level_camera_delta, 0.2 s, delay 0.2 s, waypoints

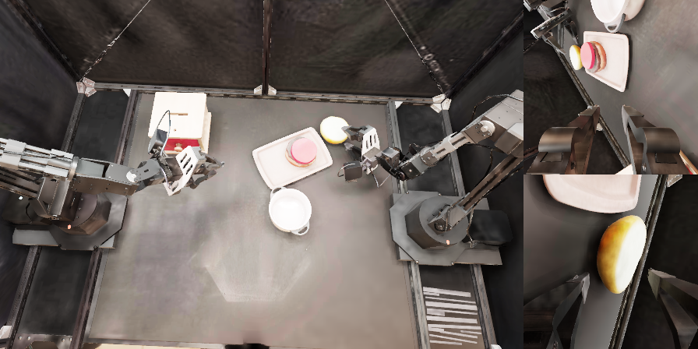R 272 835 454, -52 50 69, -30 -87 40, 58. L -103 714 300, 66 61 44, -55 79 -27, 25. Camera 871, 2 93 37, 100 -2 0

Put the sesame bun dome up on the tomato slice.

R480501527500499499501 L500500500500501500499
